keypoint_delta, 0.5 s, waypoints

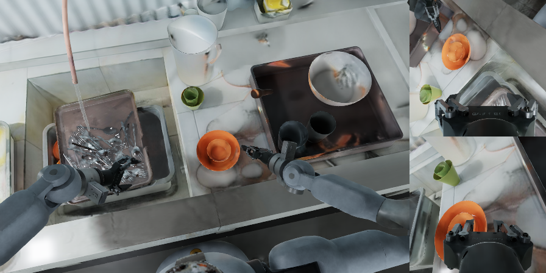R 170 1139 429, -43 69 59, 87 48 8, 39. L -234 1004 280, 47 82 33, -39 53 -75, 90. Camera 1253, 0 92 38, 100 0 0

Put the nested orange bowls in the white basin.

R480522496506496509495497500 L500500500498502496502498503
